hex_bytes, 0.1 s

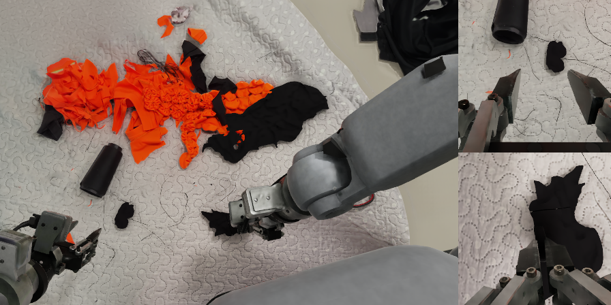R 37 846 126, -31 95 -8, -23 0 97, 9. L -266 781 115, 16 84 52, 96 0 -28, 47. Camera 897, 0 95 32, 100 0 0

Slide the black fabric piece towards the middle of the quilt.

8117D782D800800800FFF800800800800800800755
